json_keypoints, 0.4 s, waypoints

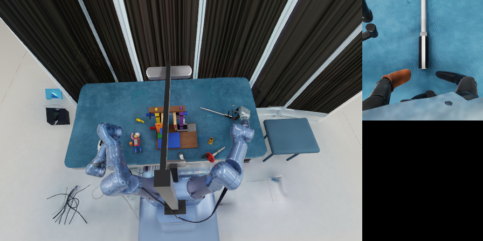R 523 -447 38, 16 46 -87, 91 -40 -4, 37, tips 2 99 115, -9 130 136, -13 79 74, -29 85 66, -47 88 59. L 361 390 207, 88 -33 35, 47 47 -75, 28, tips -2 102 113, 14 129 134, 23 76 91, 36 82 75, 55 87 71. Camera -157 -29 1265, 47 -2 -88, -5 -100 -1
{"right": {"points": [503.8, -502.4, 142.6, 497.4, -435.3, 39.3, 549.3, -458.2, 36.8], "thumb": [2.2, 99.0, 114.8], "index": [-8.5, 130.3, 135.7], "middle": [-12.8, 78.6, 73.8], "ring": [-29.0, 84.6, 65.9], "little": [-46.6, 87.6, 58.9]}, "left": {"points": [255.8, 429.1, 165.4, 372.6, 401.0, 189.0, 350.0, 378.5, 224.9], "thumb": [-2.3, 101.6, 112.9], "index": [14.5, 128.9, 134.3], "middle": [22.8, 75.7, 91.4], "ring": [36.4, 81.6, 75.5], "little": [54.8, 87.4, 71.4]}}

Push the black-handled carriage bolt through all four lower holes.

{"right": {"points": [510.1, -486.8, 114.9, 503.6, -420.8, 11.0, 555.0, -443.9, 8.4], "thumb": [2.4, 99.5, 114.0], "ring": [-28.9, 84.6, 65.8], "little": [-46.6, 87.6, 58.8]}, "left": {"points": [255.7, 428.9, 165.5, 374.2, 402.8, 186.4, 348.4, 376.8, 227.7], "index": [14.5, 128.7, 134.3]}}
